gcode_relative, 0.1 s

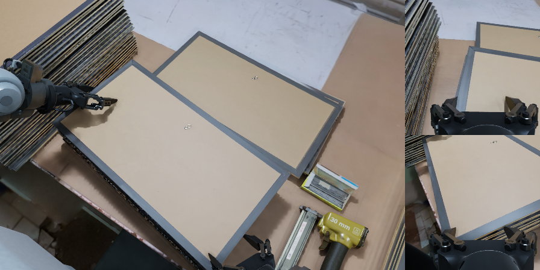R 291 -197 128, 22 68 -70, 86 -47 -18, 89. L 456 304 135, 71 -13 -69, -4 -99 14, 89. Camera 178 -203 823, 41 25 -88, 54 -84 0

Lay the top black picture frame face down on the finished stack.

T1 G91 G1 X15.3 Y-3.7 Z0.2 A0.2 B-0.1 C0.0 S89.4
T2 G91 G1 X14.3 Y-3.1 Z1.0 A-0.1 B-0.1 C0.2 S89.4
